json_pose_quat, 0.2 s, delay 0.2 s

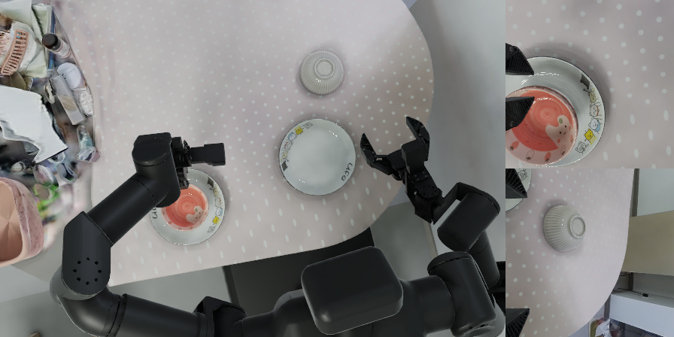R 373 -231 185, 80 11 -59, 16 -99 3, 108. L 345 285 134, -21 -1 -98, -97 10 21, 26. Camera 280 118 1540, 4 -1 -100, -21 -98 0
{"right": {"position": [0.373, -0.231, 0.185], "rotation": [0.023, -0.887, -0.077, -0.454], "gripper": 0.108}, "left": {"position": [0.345, 0.285, 0.134], "rotation": [0.081, 0.668, -0.736, -0.070], "gripper": 0.026}}

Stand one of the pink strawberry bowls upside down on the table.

{"left": {"position": [0.346, 0.285, 0.123], "rotation": [0.080, 0.625, -0.765, -0.130]}}
